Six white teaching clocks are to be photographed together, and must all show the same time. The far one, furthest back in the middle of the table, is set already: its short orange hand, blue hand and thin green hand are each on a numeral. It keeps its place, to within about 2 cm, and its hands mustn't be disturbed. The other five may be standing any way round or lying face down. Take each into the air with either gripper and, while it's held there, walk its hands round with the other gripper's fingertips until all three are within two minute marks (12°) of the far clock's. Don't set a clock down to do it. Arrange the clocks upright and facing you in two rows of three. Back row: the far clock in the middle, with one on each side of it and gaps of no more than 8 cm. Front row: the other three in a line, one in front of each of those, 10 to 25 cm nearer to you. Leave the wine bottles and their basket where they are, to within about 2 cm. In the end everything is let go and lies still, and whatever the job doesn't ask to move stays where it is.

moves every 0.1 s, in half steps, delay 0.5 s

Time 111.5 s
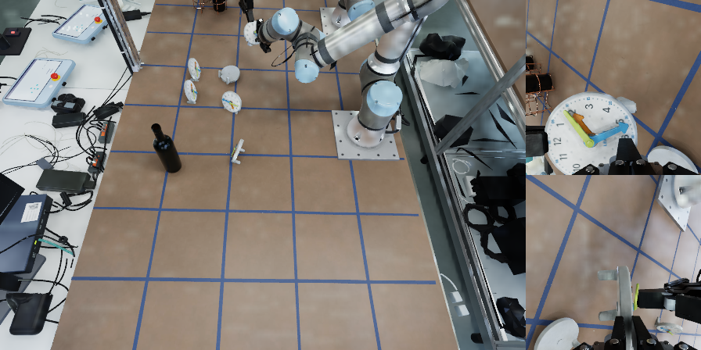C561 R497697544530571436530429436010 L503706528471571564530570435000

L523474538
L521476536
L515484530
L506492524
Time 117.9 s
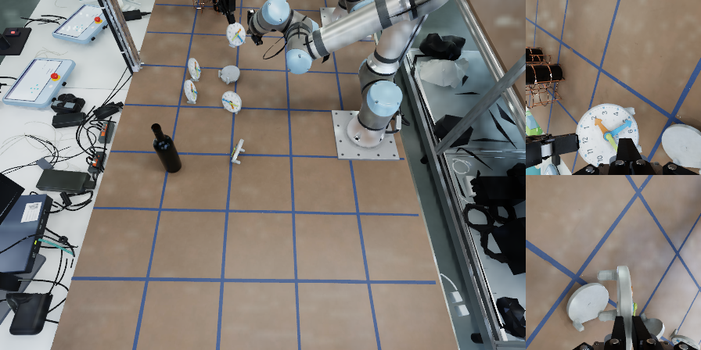C561 R468705549532584457566447447010 L495697527470571564530570436000

R376586526522428522490
R398576522520438518490
R420564519516448514490
R444548513512462508490
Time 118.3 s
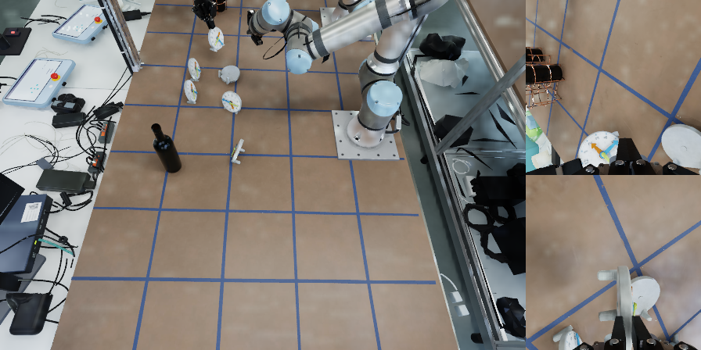C561 R449714552531591474586461467010 L495697527470571564530570436000

R464532509508476506490
R480520504504486502490
R490512502502492502490
R496506502
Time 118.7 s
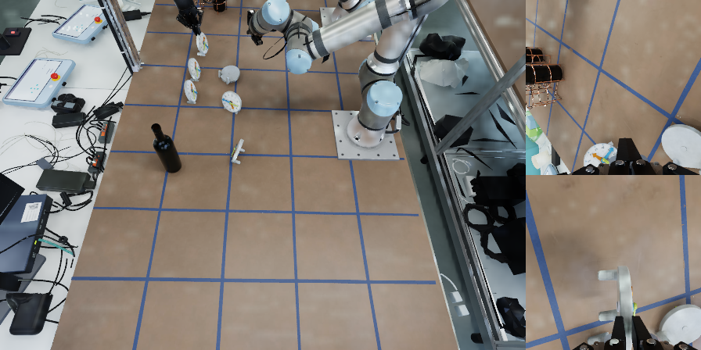C561 R434725555528596492596472492010 L495697527470571564530570436000

R498504502
R498504500
hold
hold
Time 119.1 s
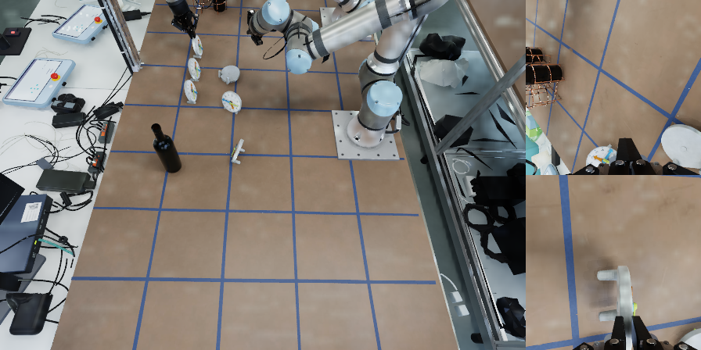C561 R430727556526596496596474499010 L495697527470571564530570436000

R500510500
R500524500
R500532500
R500528500
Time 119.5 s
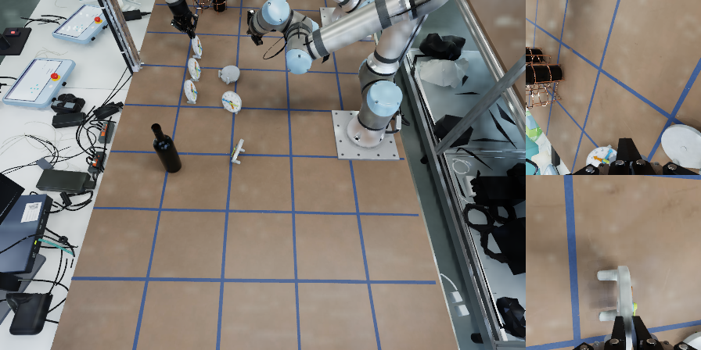C561 R430728556526596497597474500010 L495697527470571564530570436000

R500520500
R500512500
R502506500
hold
hold
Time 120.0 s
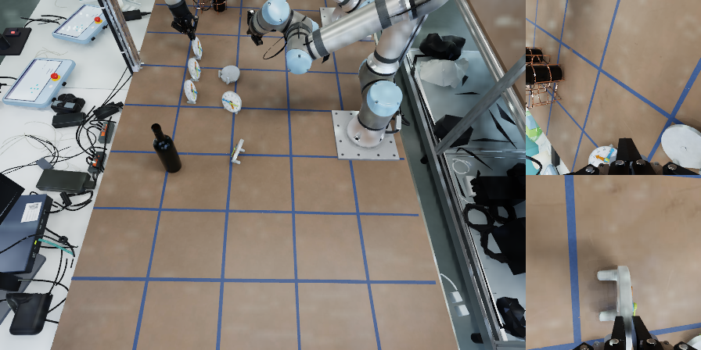C561 R430731556526597497597474500010 L495697527470571564530570436000

hold
R502498502500500498530
R502498502500500498530
R502498502500500498530
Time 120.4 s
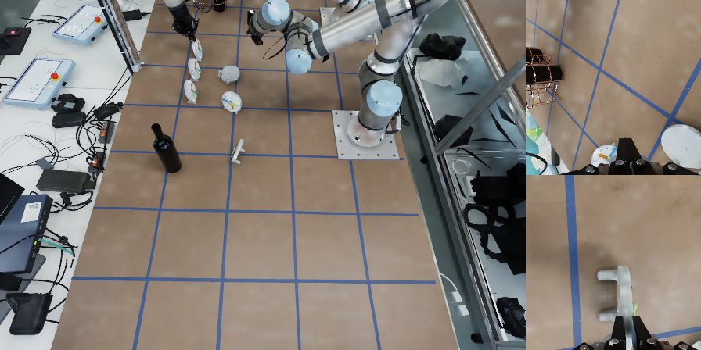C561 R430732556526597497597474500010 L495697527470571564530570436000

R500496500500500500530
R498492500500502500523
R496486500500502500509
R494478502
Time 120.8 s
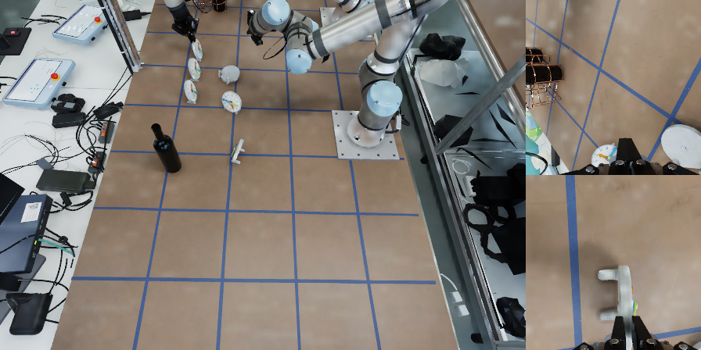C561 R430732556526596497597474500010 L495697527471571564530570436000

R492470502
R492464502
R492460500
R494458500
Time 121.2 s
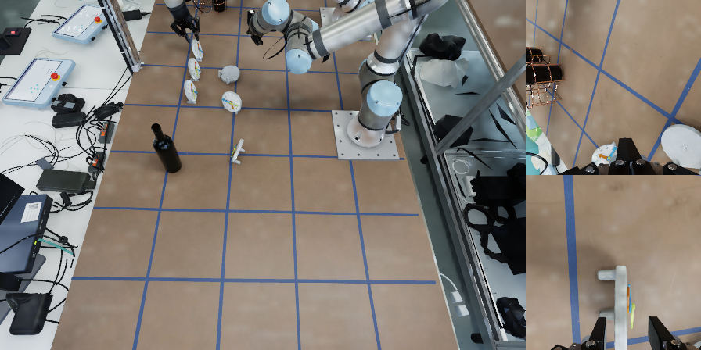C561 R430732556526596497596474500040 L495697527471571564530570436000

R496456500
R498466500
R498476500
R498486500
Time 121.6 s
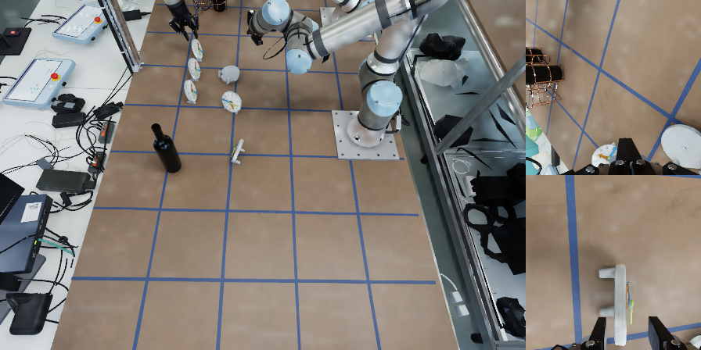C561 R429728556527596497596473500040 L495697527471571564530570436000

R498494500
hold
hold
hold
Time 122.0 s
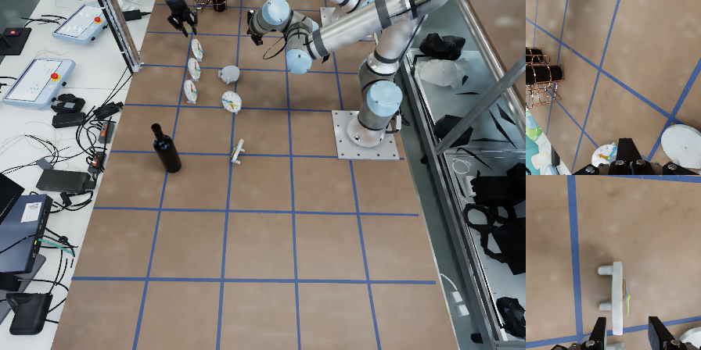C561 R429724556527596497596473500040 L495697527471571564530570436000

L500500500500500500540
L500498500500500500540
L500498500500500500540
L500498500500500500540
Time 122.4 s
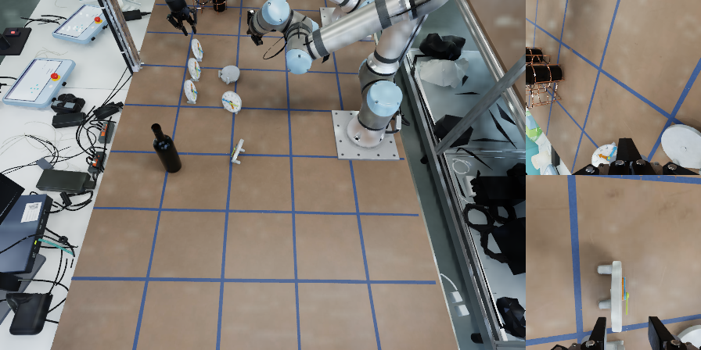C561 R429723556527596497596473500040 L495697527471571564530570436000

L500498500500500500540
L500500500500500500540
L498500500500500500540
L498500500500500500540
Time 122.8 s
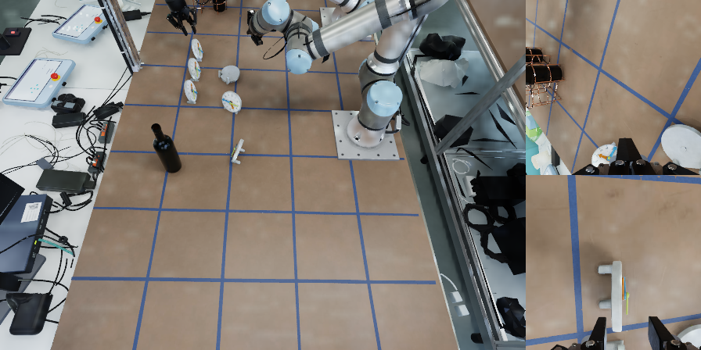C561 R429723556527596497596473499040 L495697527470571564530570436013

L498500500500500500538
L490510498496498496524
L468536493488492486511
L436576483473484472508
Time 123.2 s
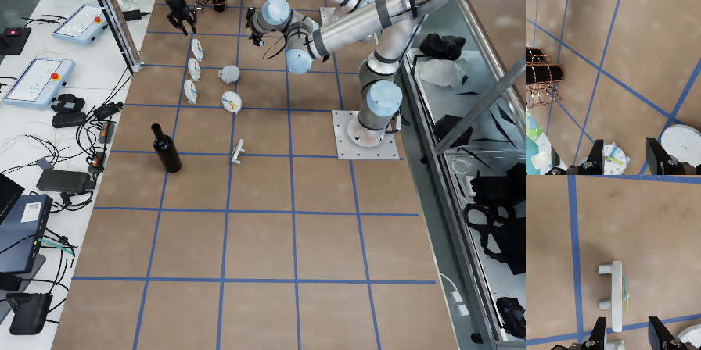C561 R429723556527596497596473499040 L495697527471571564530570436050

L403620474457476459500
L381660464441468449500
L371686456429464445500
L375698452421464447500
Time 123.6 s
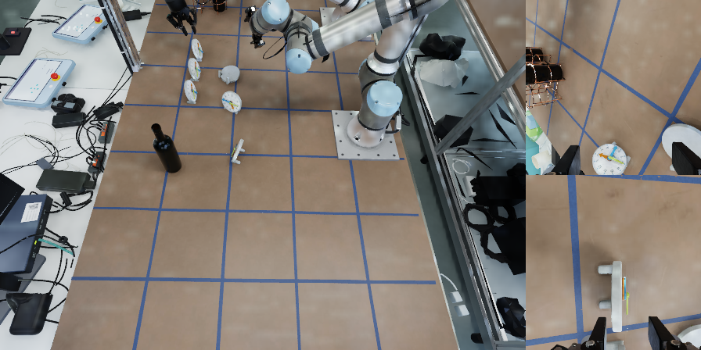C561 R429723556527596497596473499040 L494697527471572563531569435086

L387690452419468453500
L407668458425474461500
L431628467439480473500
L458586479460488483500
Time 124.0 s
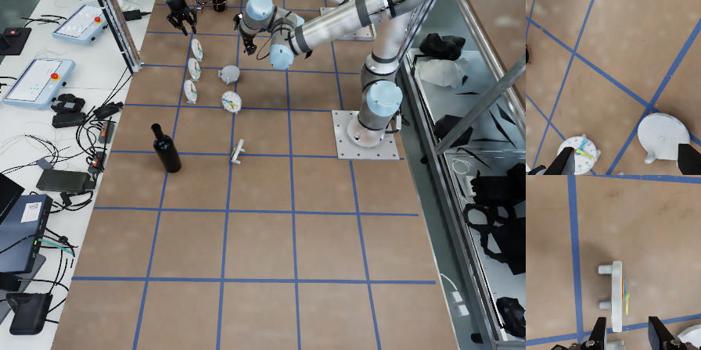C561 R429723556527596497596473499040 L482712523479587545549550428088

L476550488476492490500
L490528494488496494500
L496514498494498498500
L500508498
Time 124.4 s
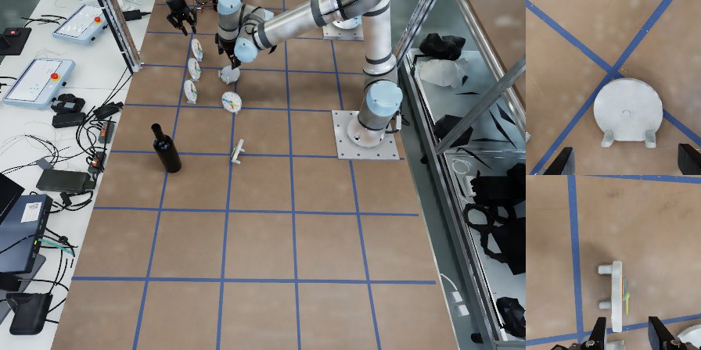C561 R429723556527596497596473499040 L468734518493599513565515425088

L500506500
L500504500
hold
hold
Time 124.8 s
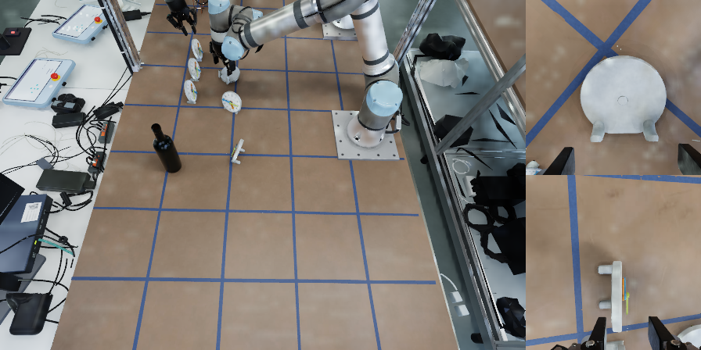C561 R429723556527596497596473499040 L465739516496600503568505426088

hold
hold
L500516500496500498500
L500550502490498496500
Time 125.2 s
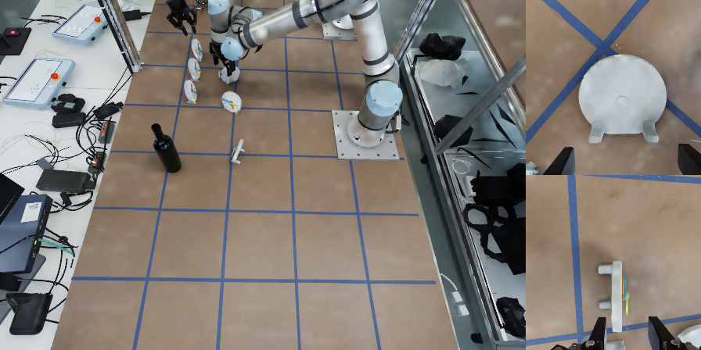C561 R429723556527596497596473499040 L466740516497600503568504427088

L502566504488496496500
L502558504488496496500
L502542502492498498500
L500524502
L500512500
L500506500
hold
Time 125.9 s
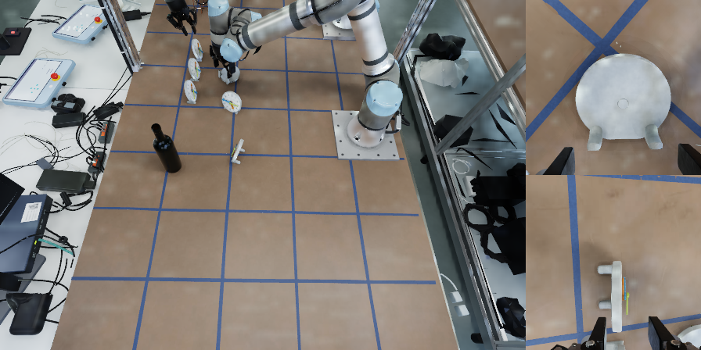C561 R429723556527596497596473499040 L466746517498600499568501427088

hold
hold
hold
hold
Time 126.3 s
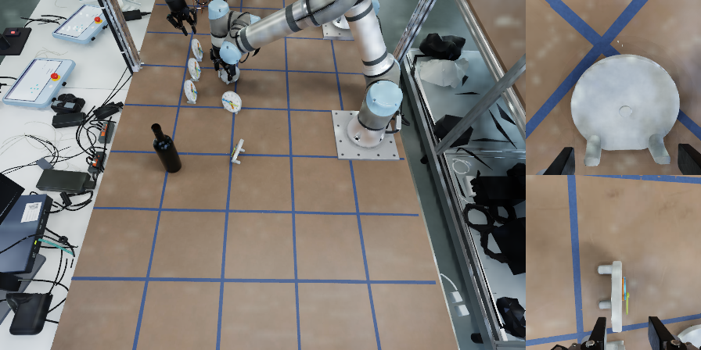C561 R429723556527596497596473499040 L466748517498600497569499427088

L500498500500500500460
L500498500500500500460
L500498500500500500460
hold
L500500500500500500460
L500494500500500500460
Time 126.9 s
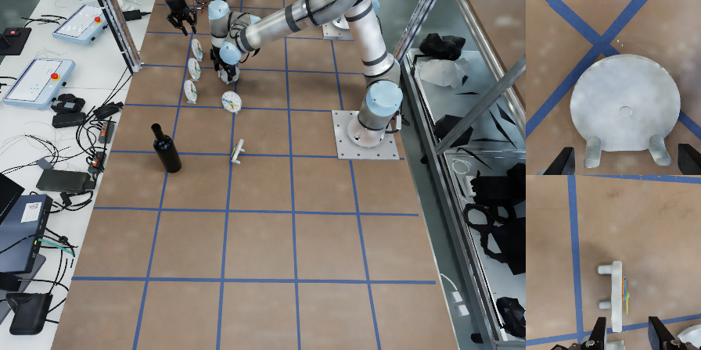C561 R429723556527596497596473499040 L466749517498600497569499427088

L500494500500500500460
L500494500500500500460
L500494500
L500494500
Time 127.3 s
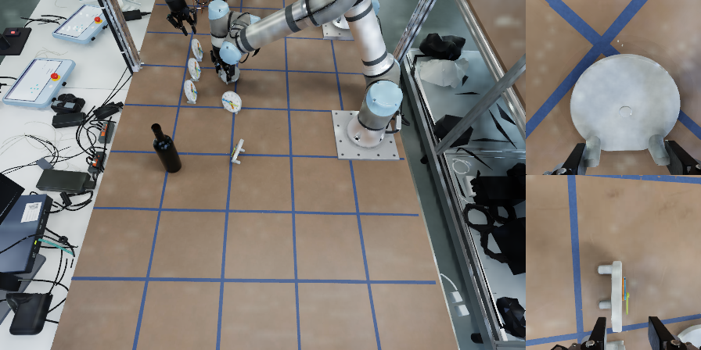C561 R429723556527596497596473499040 L466749517498600497569499427069

L500494500
L500496500
hold
hold
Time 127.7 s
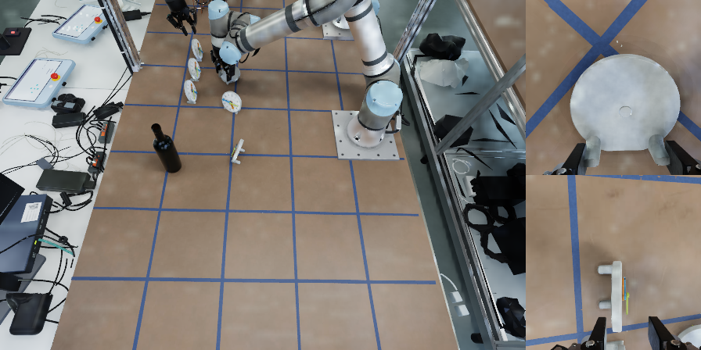C561 R429723556527596497596473499040 L466749517499600497569499427069

L500494500
L500490500
L500480500
L500472500
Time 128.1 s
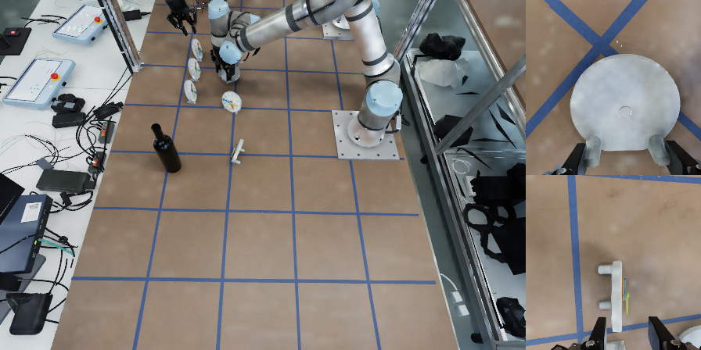C561 R429723556527596497596473499040 L466748517498600497569499427069

L500466500
L500462500
L500470500
L498478500
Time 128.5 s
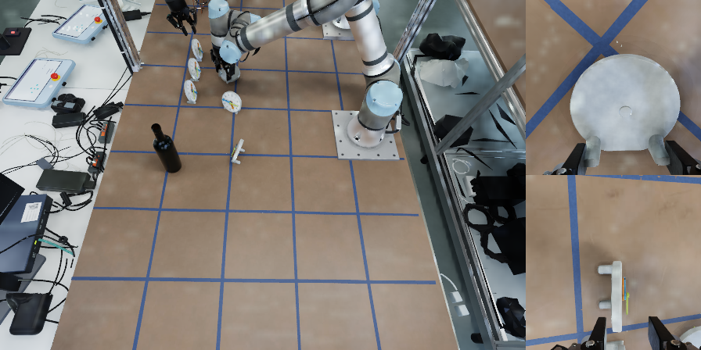C561 R429723556527596497596473499040 L466747517498600497569499427069

L498488500
L498494500
hold
hold
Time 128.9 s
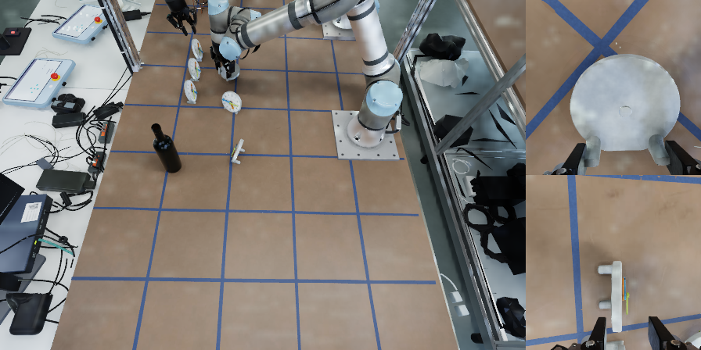C561 R429723556527596497596473499040 L466742517498600497569499427069

hold
L504498502502496500490
L512490504504490502490
L526476508510478504490
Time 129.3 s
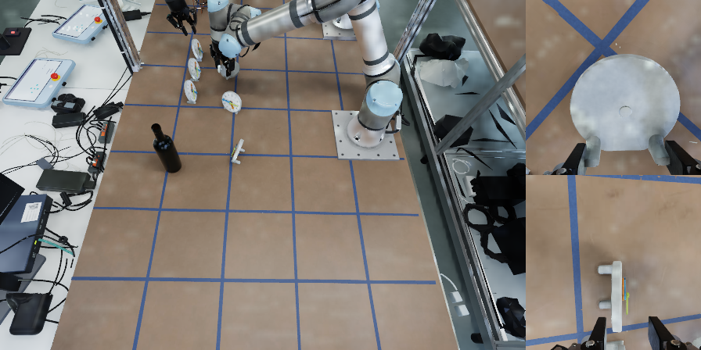C561 R429723556527596497596473499040 L466741517498600497569499427069

L544462513516466506490
L562446517522452508490
L580434523528440507490
L601422526534430507490
L617416528538422505490
L631412530544418503490
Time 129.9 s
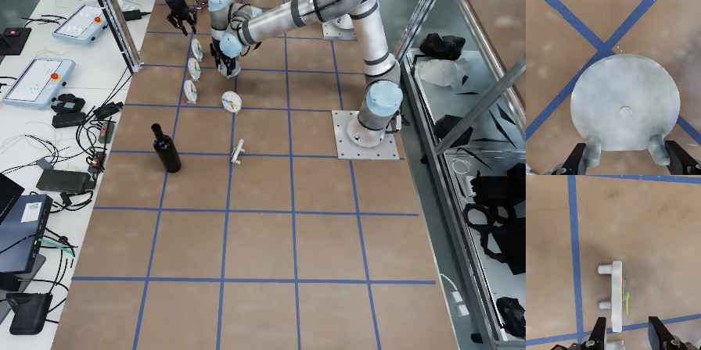C561 R429723556527596497596473499040 L468739518497600500574502433069

L643414529548414499490
L653416531550412497490
L659422531552414493490
L661430529554418489490
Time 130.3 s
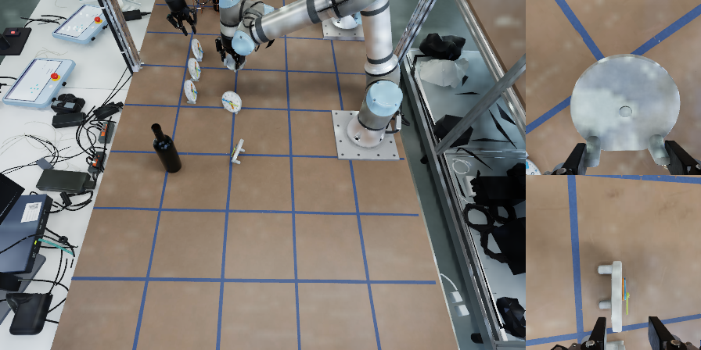C561 R429723556527596497596473499040 L477731520493599510587511452069

L657440527552424487490
L650450525550430485490
L638458521546438485490
L622468518540448485490
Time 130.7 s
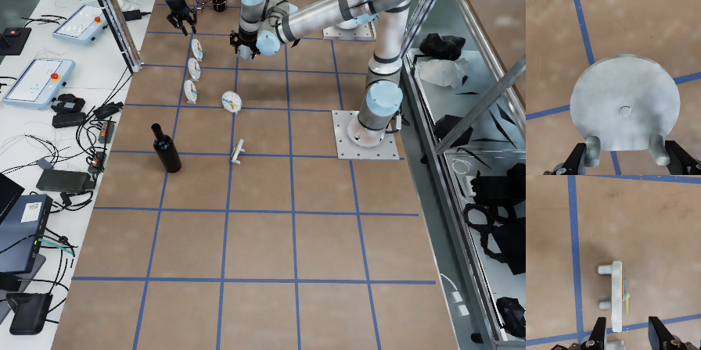C561 R429723556527596497596473499040 L494720524486596526598517489069

L600478514534458487490
L574486511524470490490
L548492507516480492490
L528496503510490496490
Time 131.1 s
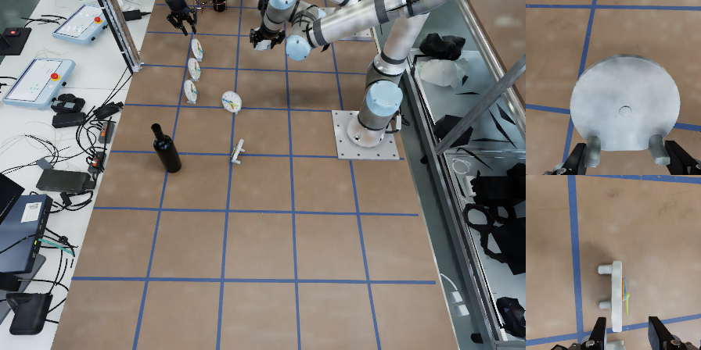C561 R429723556527596497596473499040 L515712528480589542596510526069

L514500502506494498490
L506502500
hold
hold
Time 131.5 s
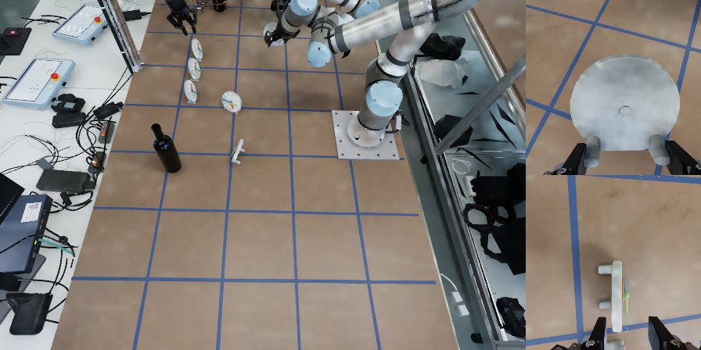C561 R429723556527596497596473499040 L524709529477585548592502540069

R504496500
R510488500498506498500
R522476500496512496500
R536462499494522494500
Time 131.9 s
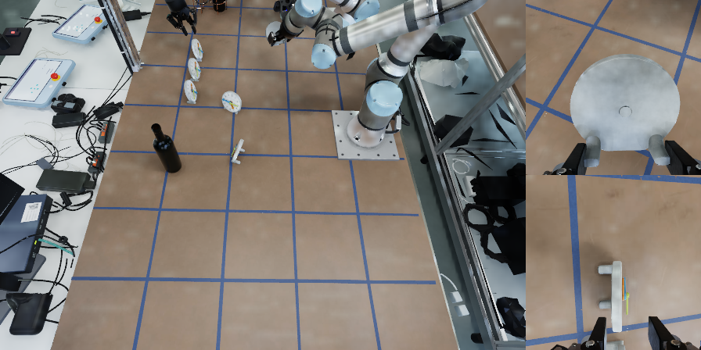C561 R429723556527596497596473499040 L526709529477584550591500542069

R554446499490530492500
R574432497488540490500
R594420496486548486500
R616412496484554484500
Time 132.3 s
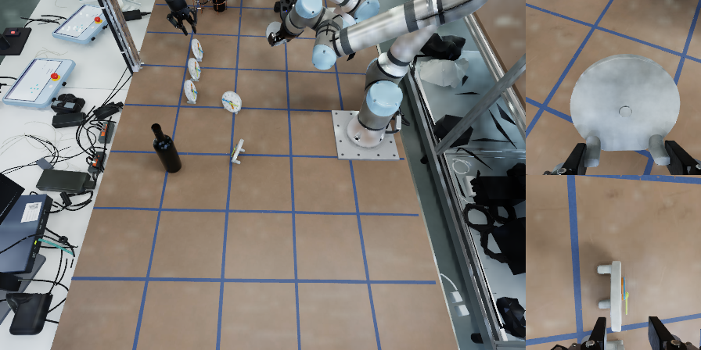C561 R429722556527596496596473499040 L526709529477584550591500542069

R638408493484560480500
R658406493482564478500
R676410491482568474500
R692416488481570472500
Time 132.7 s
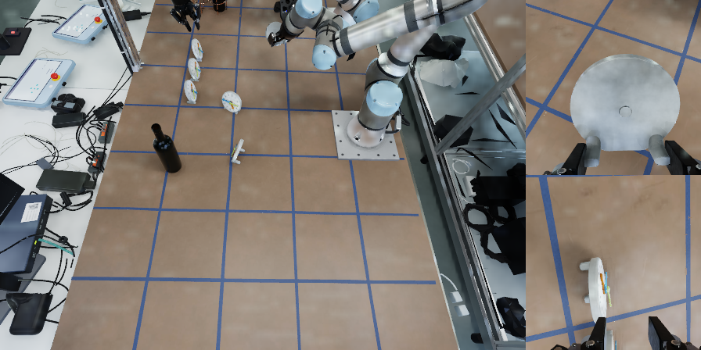C561 R436715556529595488594470487040 L526709529477584550591500542069

R704424486481570470500
R712434484481568468500
R716446482481566466500
R714458480481564466500
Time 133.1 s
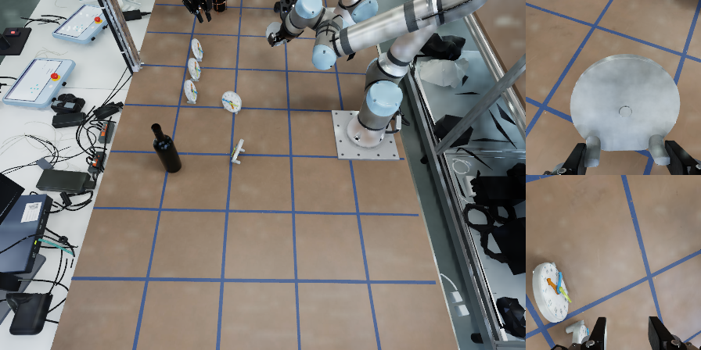C561 R453704555532591474586461467040 L526709529477584550591500542069

R706470478481560466500
R692480478483554468500
R674490479485548472500
R650498481488540474500
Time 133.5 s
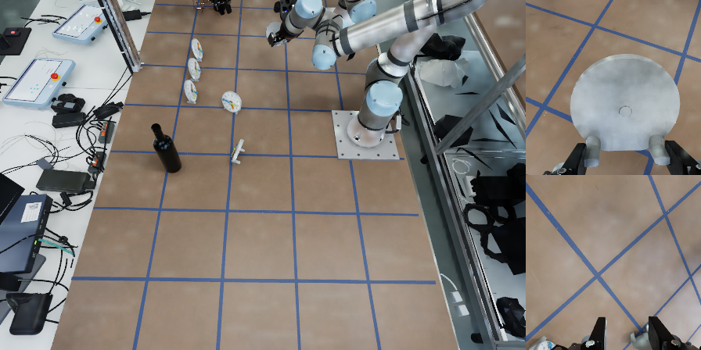C561 R477694553532585458567448448040 L526709529477584550591500542069

R622502484490532480500
R590504488492524484500
R558504493494516490500
R532502495496508494500
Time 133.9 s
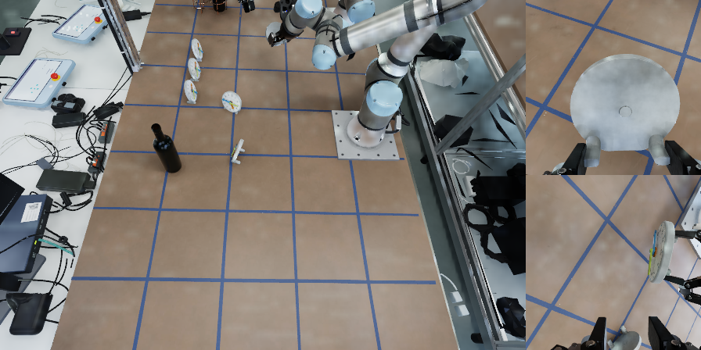C561 R501690551531577444546436438040 L526709529477584550591500542069

R516502498
R508502498
R504502500
hold
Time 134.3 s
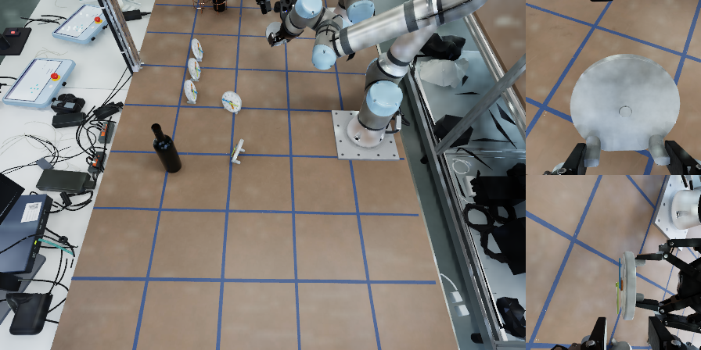C561 R515690549529572437532430436040 L526709529477584550591500542069

hold
hold
hold
hold
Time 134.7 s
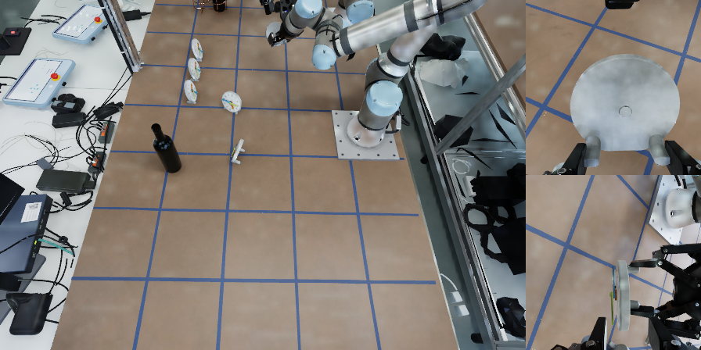C561 R517690549529571436531429436040 L526709529477584550591500542069

R504514488502500500500
R515540468504500502500
R521552458504498504500
R519548462
R516534474
R510520484
R506512492
R502506496
R500504498
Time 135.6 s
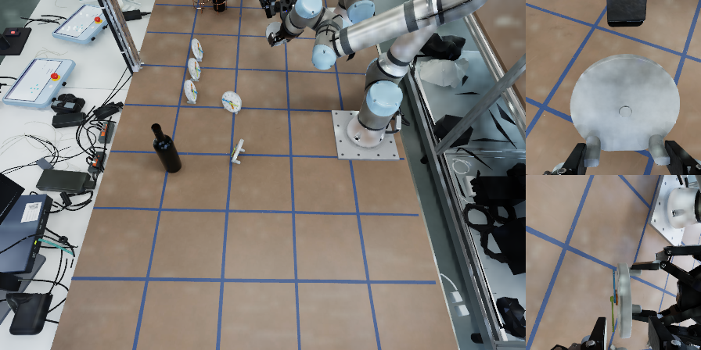C561 R518695546529572437531430435040 L526709529477584550591500542069

hold
hold
hold
R500500500500500500460
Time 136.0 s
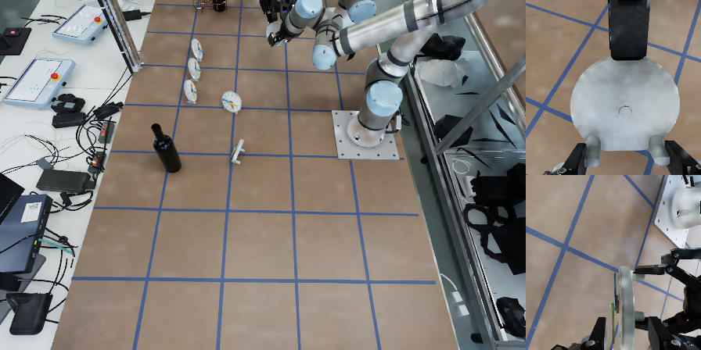C561 R520697544529572437532431435040 L526709529477584550591500542069

R500500500500500500460
R500498500500500500460
hold
R500498500500500500470
